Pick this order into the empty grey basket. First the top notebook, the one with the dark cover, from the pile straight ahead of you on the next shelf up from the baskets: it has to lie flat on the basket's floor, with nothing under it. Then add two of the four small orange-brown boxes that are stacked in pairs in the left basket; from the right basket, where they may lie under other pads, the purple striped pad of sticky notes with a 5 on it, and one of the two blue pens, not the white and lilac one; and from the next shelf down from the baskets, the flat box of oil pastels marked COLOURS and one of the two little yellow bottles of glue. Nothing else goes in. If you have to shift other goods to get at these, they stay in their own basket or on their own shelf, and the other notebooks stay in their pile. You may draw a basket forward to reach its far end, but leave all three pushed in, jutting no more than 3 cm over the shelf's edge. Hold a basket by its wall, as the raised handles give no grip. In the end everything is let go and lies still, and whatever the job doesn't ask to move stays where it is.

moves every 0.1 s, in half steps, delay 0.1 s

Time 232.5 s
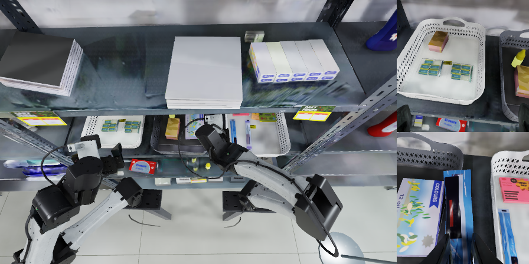C563 R511680349498553585599490508019 L421652314490545589599496513089

R445490531505514516500
R430502536501510514500
R447490529505510514500
R454496536501508514500
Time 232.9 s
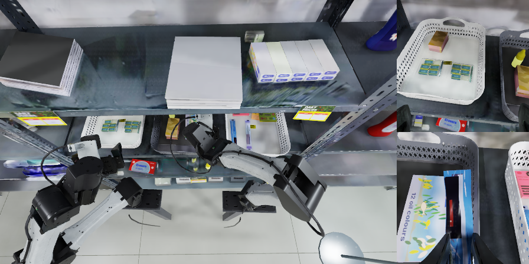C563 R503685352501557582599491505019 L421652314490545589599496513089

R454506548497508516500
R449522557489506515500
R462512544493504512500
R468510548491502514500
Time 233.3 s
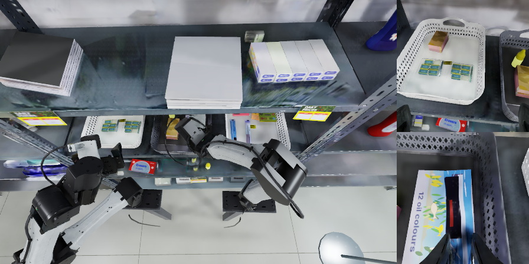C563 R497692357502563578600492504019 L421652314490545589599496513089

R473510551489502515500
R473514555487502513500
R474516543489500511500
R478512533490500508500
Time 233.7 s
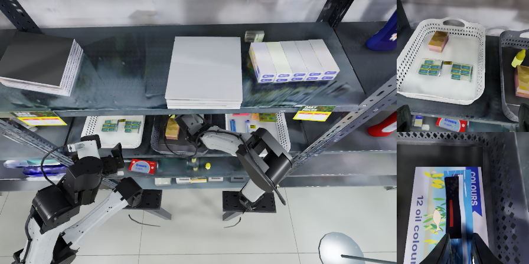C563 R495698363501571571600496503019 L421652314490545589599496513089

R483510527494500506500
R485502525498500504500
R487498525500500504500
R485494525502500506500
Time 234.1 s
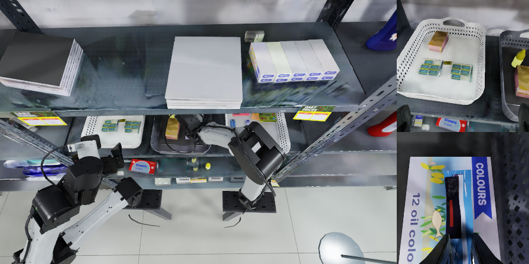C563 R494703365500576565600497504019 L421652314490545589599496513089

R487494525502502504500
R487494525
R487494527502502504500
R489494523
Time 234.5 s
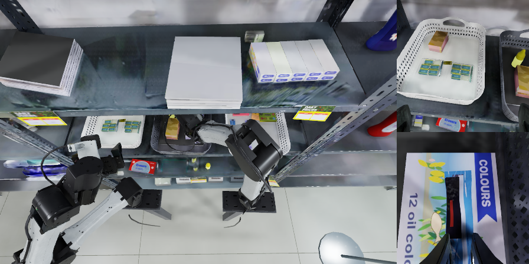C563 R494705366499577564600497504019 L421652314490545589599496513089

R491494520
R491494516
R491492516
R491492516
R493492514
R493492514
R493492514
R493492514
R493492514
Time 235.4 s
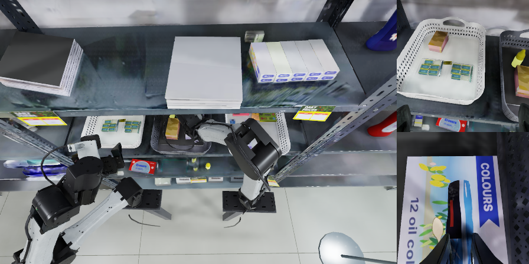C563 R494705367499577563600498504019 L421652314490545589599496513089

R493494512
R495494510
R496494506
R496494506
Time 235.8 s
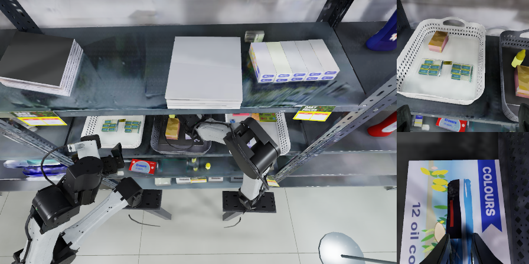C563 R493705368499577564600499503019 L421652314490545589599496513089

R496494506
R496494506
R496494506
R496494506
R498494504
R498494502
R498494502
R498494502
R498494502
R498494502
R498496502
R500496502
R500496502502500500515
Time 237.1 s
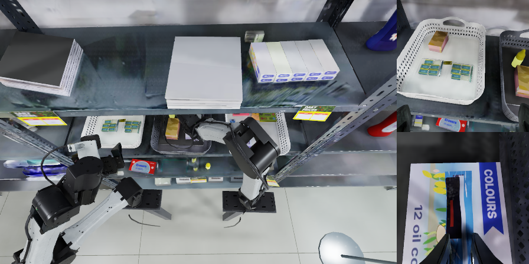C563 R493705368499577564600499503019 L421652314490545589599496513089

R500496502502500500515
R500496502502500500508
hold
hold
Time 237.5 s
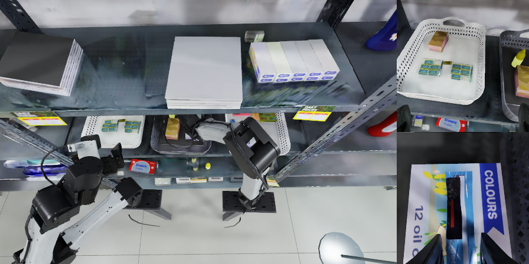C563 R493705369499577564600499503033 L421652314490545589599496513089

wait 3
R501478488504500500500
R501456476508500500500
R504436462514500501500
R506420450518502501500
R521434433518504499500
R534454422518504499500
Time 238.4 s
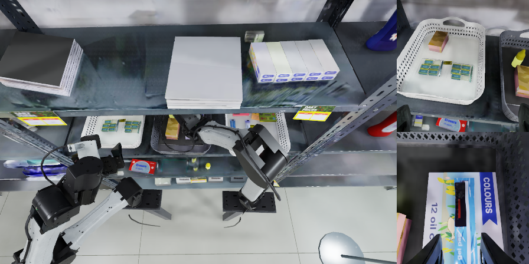C563 R492695364497572570600499505033 L421652314490545589599496513089

R540474428516506497500
R551474433510506498514
R561470437506504498514
R567464437504502502507
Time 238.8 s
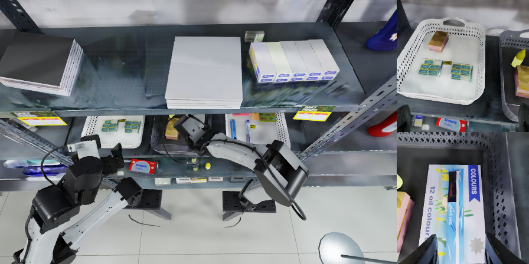C563 R497689354497567574600498506043 L421652314490545589599496513089

R548474454
R552484457498502502512
R566496453492500498512
R577494446488498501506
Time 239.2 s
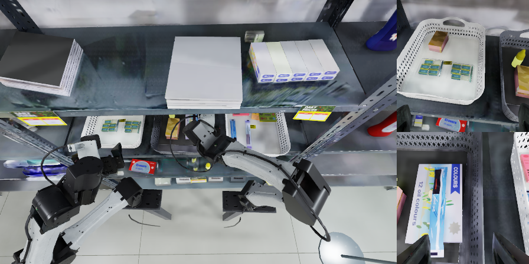C563 R504683348496565576600499506053 L421652314490545589599496513089

R556494461492498504500
R554502463488496503513
R564514457482494499513
R576512450480494499506
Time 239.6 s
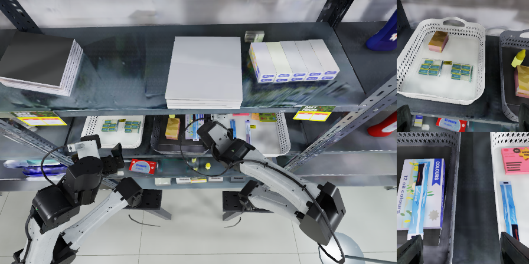C563 R516679341496568573600501504067 L421652314490545589599496513089

R550508459484492503500
R548512460484490501512
R556516455480490499512
R566512451478492501506
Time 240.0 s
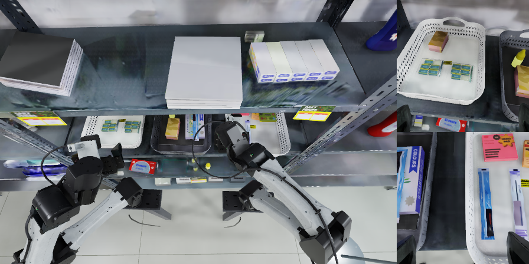C563 R528678336497573568600502502079 L421652314490545589599496513089

R538508462484488503500
R532504462486486503508
R540502458484486503508
R540498460486488503500
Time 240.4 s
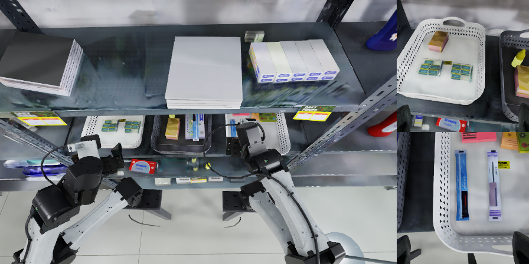C563 R540679330500579561600501499087 L421652314490545589599496513089

R536494460488486505500
R538498456486486505500
R518498469492484504500
R517500475496480502500
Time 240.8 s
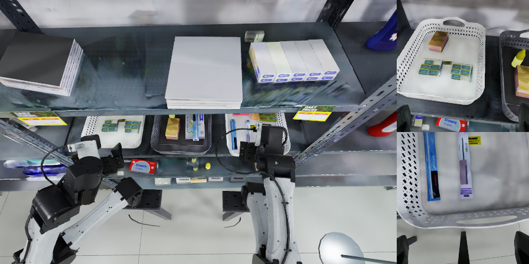C563 R551680323504585553600500493089 L421652314490545589599496513089

R526506469494482502500
R542520466492486502500
R543528472494482502500
R521526485498478502500
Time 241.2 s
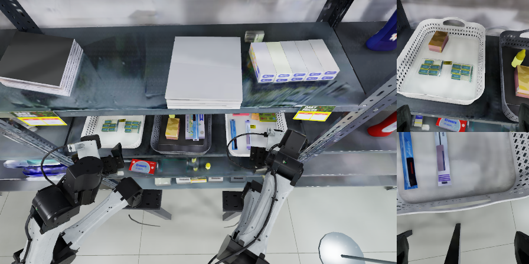C563 R561681317507588548599499488089 L421652314490545589599496513089

R509546490500474504500
R506568494500478506500
R510576494498484506500
R498580500500484508500
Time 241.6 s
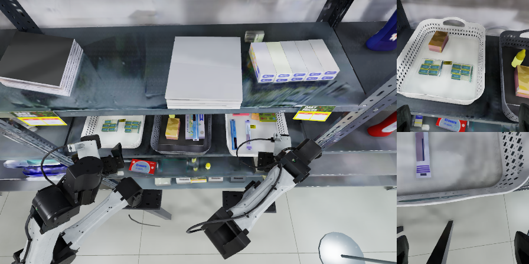C563 R568688315507588546600496493089 L421652314490545589599496513089

R488582505502488508500
R479574511502490510500
R475562515501494512500
R475542525501496512500
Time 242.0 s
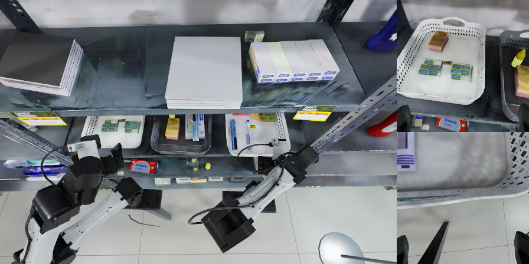C563 R571699316507588547600494497089 L421652314490545589599496513089

R475530527499500514500
R479522527497504512500
R481520521497506512500
R483518517497506512500
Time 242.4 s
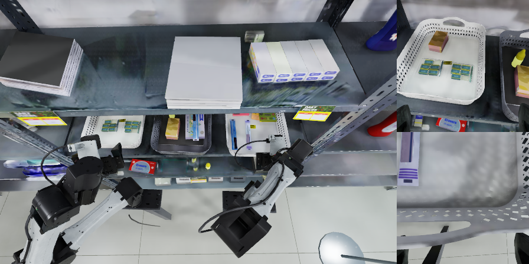C563 R570701322504588548600495501089 L421652314490545589599496513089

R484514509498506510500
R484512509498504510500
R487510513498504508500
R487510517500502508500
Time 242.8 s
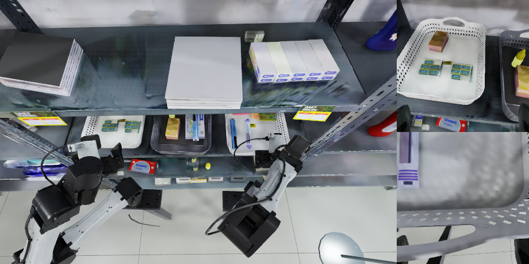C563 R570703324503589546600497500089 L421652314490545589599496513089

R487506517500504508500
R489506513500504506500
R490502508500502506500
R490500504502502506500
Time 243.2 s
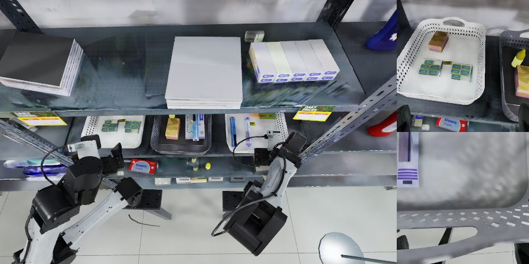C563 R569704327502589545600498499089 L421652314490545589599496513089

R490500504
R490498504
R490498504
R490498504
R490498504
R490498504
R490498504
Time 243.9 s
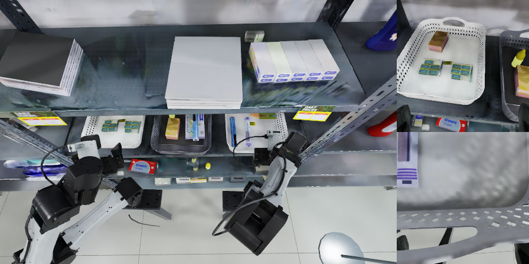C563 R569704327502589545600498499089 L421652314490545589599496513089

R492498502
R492498502
R494498502
R494498502
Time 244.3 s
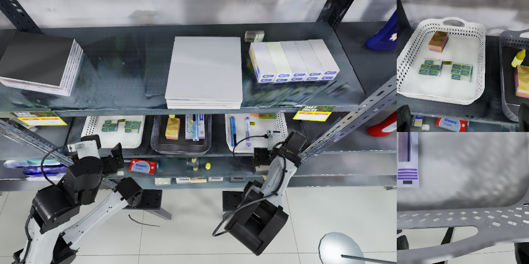C563 R569704327502589545600499498089 L421652314490545589599496513089

R494498502
R494498502
R494498502
R494500502
R496500500
hold
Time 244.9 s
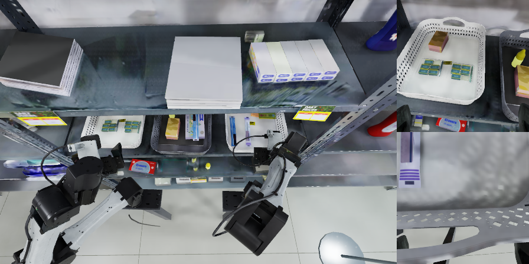C563 R568704327501589546600500498089 L421652314490545589599496513089

hold
hold
R497502478
R498502456
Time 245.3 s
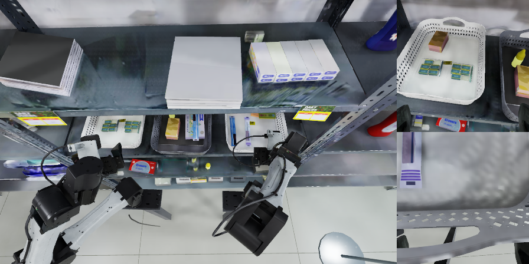C563 R568704327501588547600500498089 L421652314490545589599496513089

R499496440496500500500
R499492436492498500500
R502460452494500502500
R507422470498502500500
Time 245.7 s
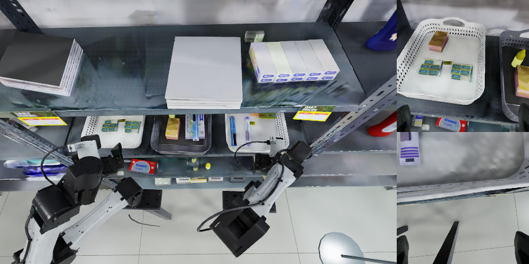C563 R568702318500590544600503493089 L421652314490545589599496513089

R497390486510504494500
R477386487518508491500
R453398490530508491500
R442410495538510494500
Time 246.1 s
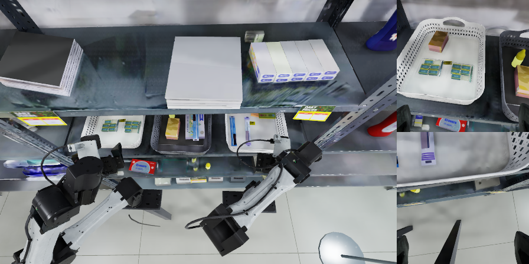C563 R566688314502588547600502491089 L421652314490545589599496513089

R442418507542506498500
R447422519542502502500
R457426524540500506500
R467426526538502508500
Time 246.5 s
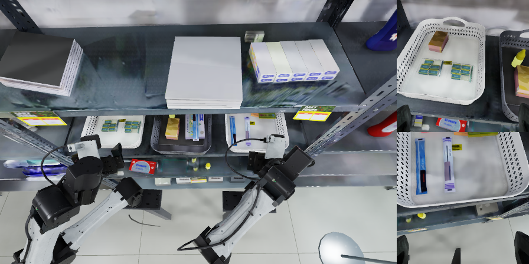C563 R556672315508572569600498491089 L421652314490545589599496513089

R479434525535502510500
R483444521529502511500
R491456514520504509500
R491462510518502507500
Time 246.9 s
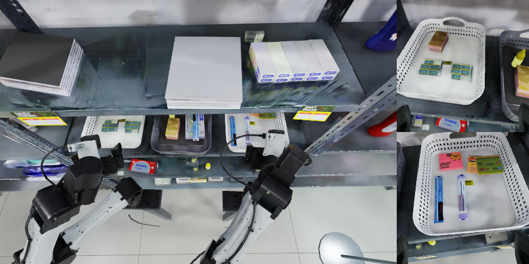C563 R552661320504557582600502494089 L421652314490545589599496513089

R498476504510506504500
R502486500504504502500
R506494498500506500500
R510496498500508498500
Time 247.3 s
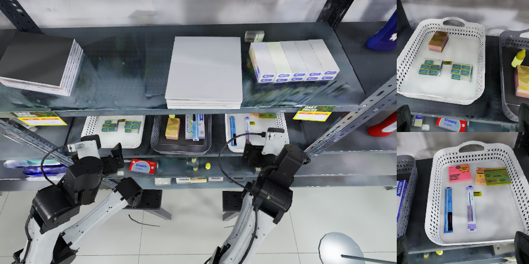C563 R550658321501552585600505495089 L421652314490545589599496513089

R508496498
R510496498500506498500
R512496497500506496500
R508496498
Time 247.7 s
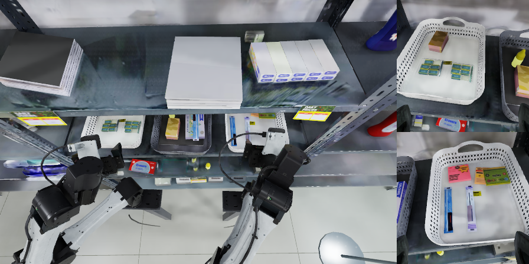C563 R550658321502552585600506494089 L421652314490545589599496513089

R504496498
R504498498
R504498498
R504498498
R506498498
R506498498
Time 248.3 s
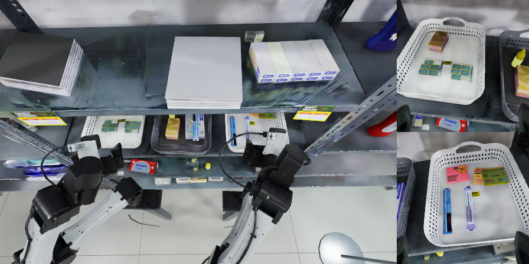C563 R550658321502552586600507493089 L421652314490545589599496513089

R504498498
hold
R504498498
R504498498
R504498498
R506498498
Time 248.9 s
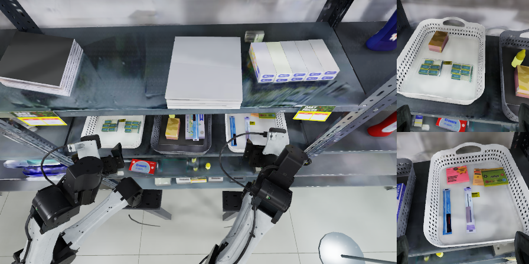C563 R550658321503551586600506493089 L421652314490545589599496513089

R508498498498504496500
R506498498
R508498498
R510498498498506496500
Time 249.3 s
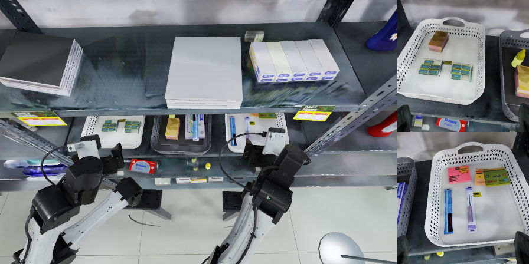C563 R550658321501551586600506495089 L421652314490545589599496513089

R510498498498506496500
R510498498498506496500
R512498497498506496500
R512496497500506496500
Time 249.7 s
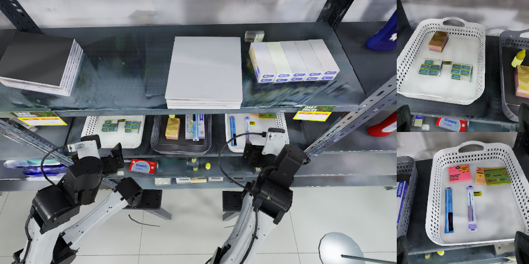C563 R550658321501552585600506495089 L421652314490545589599496513089

R510496498500504496500
R506496498
hold
hold
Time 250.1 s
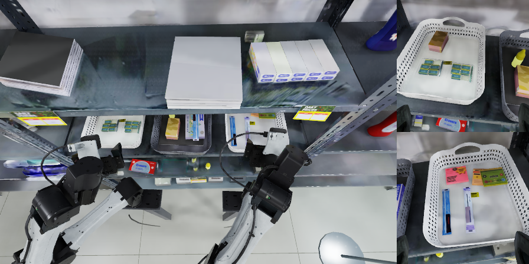C563 R551658321503551586600507493089 L421652314490545589599496513089

hold
R504500498
hold
R504502500
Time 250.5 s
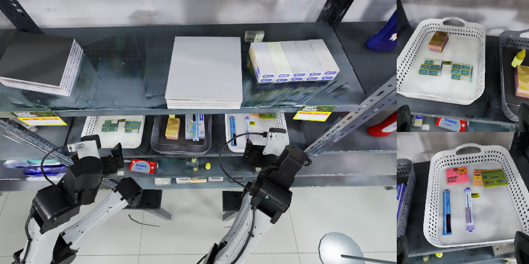C563 R550657321503551586600506494089 L421652314490545589599496513089

R504502500
R504502500
R506502500
R506502500
R506502500
R504502500
R504502500
R504502500
R506502500
R506502500
R508500500
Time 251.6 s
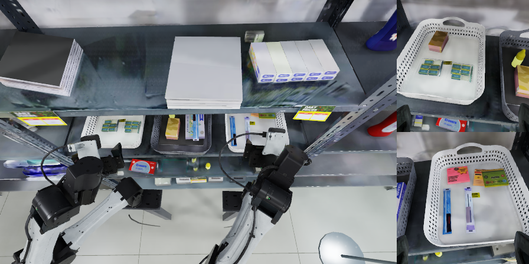C563 R550657321502551586600505495089 L421652314490545589599496513089

done
